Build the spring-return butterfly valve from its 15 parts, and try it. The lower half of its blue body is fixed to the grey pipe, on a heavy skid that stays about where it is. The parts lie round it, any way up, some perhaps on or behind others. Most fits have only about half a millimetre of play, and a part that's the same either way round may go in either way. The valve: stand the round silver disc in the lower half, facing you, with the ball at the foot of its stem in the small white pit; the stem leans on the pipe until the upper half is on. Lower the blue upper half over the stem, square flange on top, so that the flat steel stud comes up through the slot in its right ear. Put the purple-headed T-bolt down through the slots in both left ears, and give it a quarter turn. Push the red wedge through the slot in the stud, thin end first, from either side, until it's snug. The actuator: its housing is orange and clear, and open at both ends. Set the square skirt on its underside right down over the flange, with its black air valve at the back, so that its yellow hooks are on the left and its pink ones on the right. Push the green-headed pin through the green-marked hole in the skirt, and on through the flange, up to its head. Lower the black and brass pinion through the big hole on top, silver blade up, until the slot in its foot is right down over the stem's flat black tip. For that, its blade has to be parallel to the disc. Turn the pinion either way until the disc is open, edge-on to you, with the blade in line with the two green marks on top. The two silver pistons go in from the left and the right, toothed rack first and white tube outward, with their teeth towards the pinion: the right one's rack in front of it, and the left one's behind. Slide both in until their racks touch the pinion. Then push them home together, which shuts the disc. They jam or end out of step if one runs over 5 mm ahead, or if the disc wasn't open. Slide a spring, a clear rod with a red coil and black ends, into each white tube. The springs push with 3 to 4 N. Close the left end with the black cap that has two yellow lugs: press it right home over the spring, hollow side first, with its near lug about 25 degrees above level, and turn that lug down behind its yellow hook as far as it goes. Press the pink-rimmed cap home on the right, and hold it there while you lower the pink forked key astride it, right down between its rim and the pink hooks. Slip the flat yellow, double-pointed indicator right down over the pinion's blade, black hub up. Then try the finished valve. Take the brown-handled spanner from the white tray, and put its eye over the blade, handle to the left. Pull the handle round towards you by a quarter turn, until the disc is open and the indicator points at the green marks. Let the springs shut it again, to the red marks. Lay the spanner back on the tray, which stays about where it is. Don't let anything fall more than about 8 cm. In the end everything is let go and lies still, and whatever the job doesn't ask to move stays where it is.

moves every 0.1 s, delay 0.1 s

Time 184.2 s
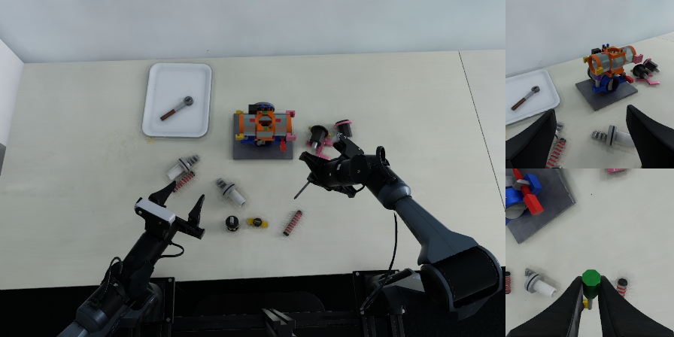C570 R542715322469593520583537458013 L467695309543523587590500456073

R516475478523463483490
R517476479523464482490
R518477480523464481490
R517480484523465480490
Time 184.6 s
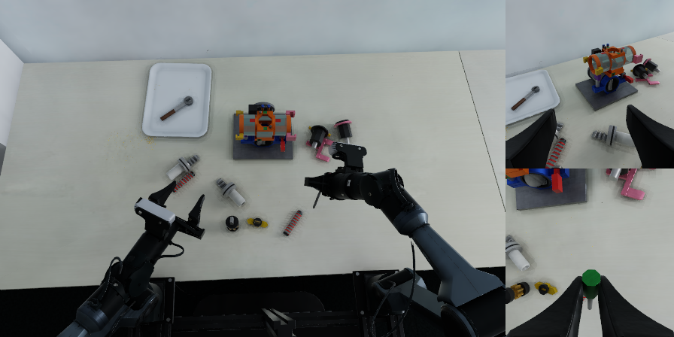C570 R547708316474591532596527503013 L467695309543523587590500456073

R516483487523465479490
R510488497523465479490
R505490506524465479490
R496494518524465480490
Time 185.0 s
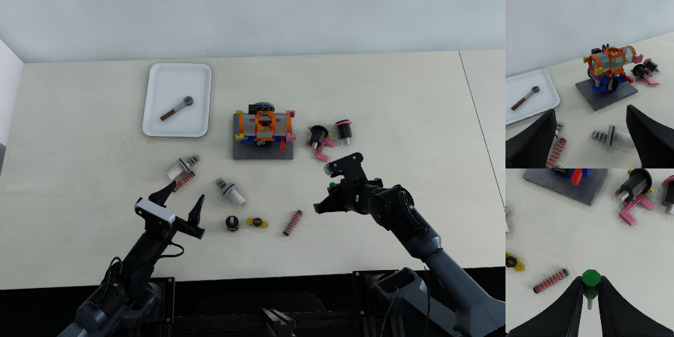C570 R551705313478588543590501544013 L467695309543523587590500456073

R489496525525465480490
R483500529524465480490
R479503531524464480490
R475505529523464481490
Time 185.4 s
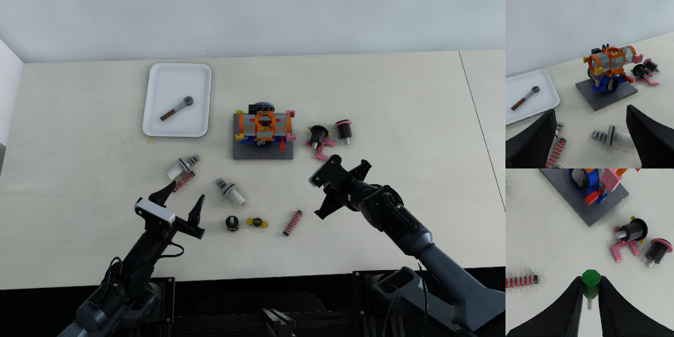C570 R548706320477581554563470572013 L467695309543523587590500456073

R473505527523464481490
R470506523524464482490
R468506520524464482490
R466506516524464483490
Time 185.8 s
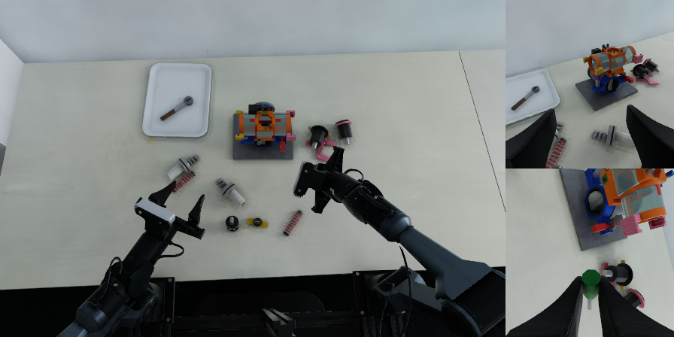C570 R539711328469573561522443579013 L467695309543523587590500456073

R464506513524464484490
R462507508525464484490
R461507505526464485490
R460508501527464486490
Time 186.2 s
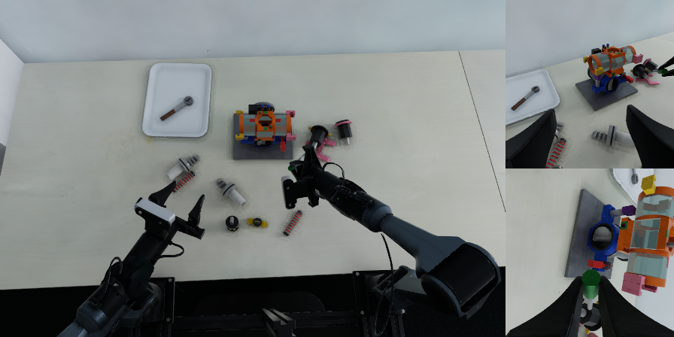C570 R528716332455565561478426564013 L467695309543523587590500456073

R460508499527465487490
R462506495526467490490
R463505492525468491490
R469503493521473493490
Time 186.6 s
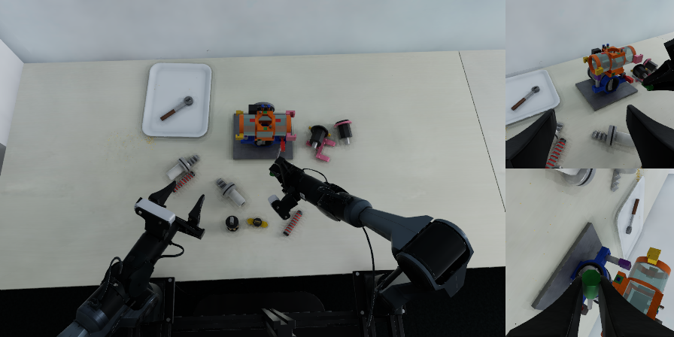C570 R516722331441557557449419528013 L467695309543523587590500456073

R475501496518477495490
R485496506512486498490
R492491516508494501490
R496487517505498503490
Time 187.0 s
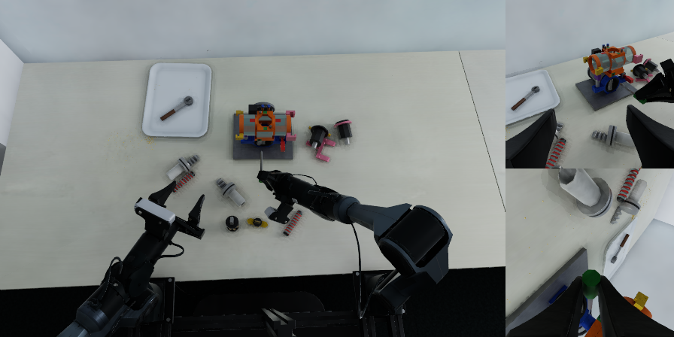C570 R509726329432554549439421503013 L467695309543523587590500456073

R498487512503500503490
R498488507502500503490
R499489505502500503490
R499489505502501503490
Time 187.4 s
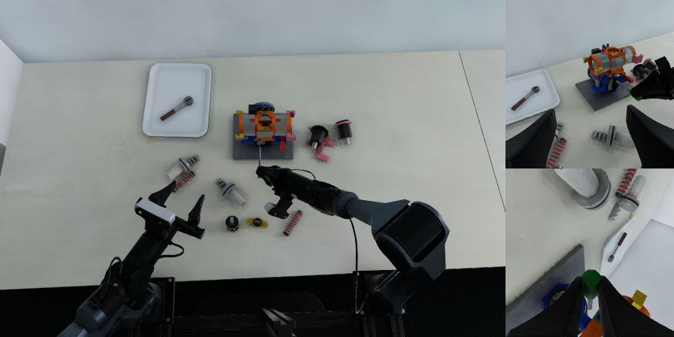C570 R508725331431553549439420501013 L467695309543523587590500456073

R499489505502501503490
R499490504502501503490
R499491503502500502490
R499492502
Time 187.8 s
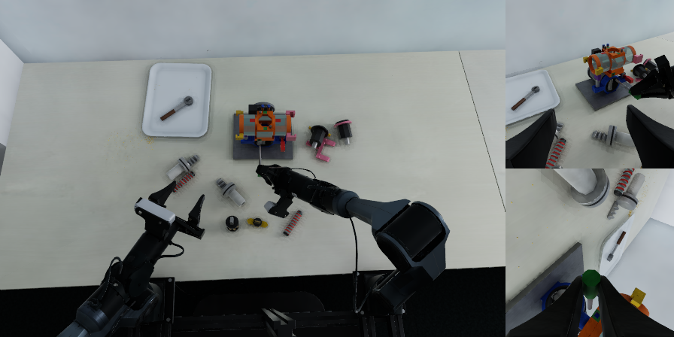C570 R508724332431552550440420501013 L467695309543523587590500456073

R499495501
R500498500
hold
hold
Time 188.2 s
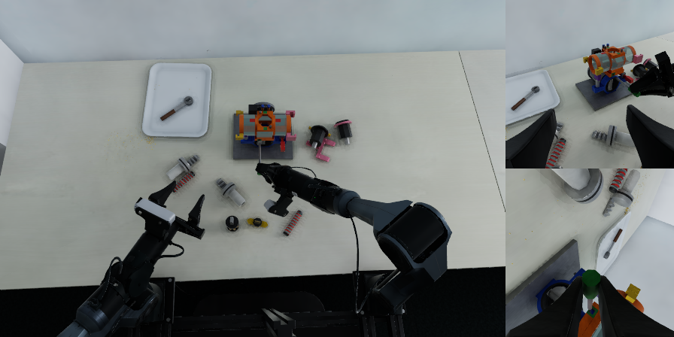C570 R508723333430551550441419500013 L467695309543523587590500456073

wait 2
R500499502500501501490
R500497505501502502490
R500497506
R499499507
R500500507
R500501507
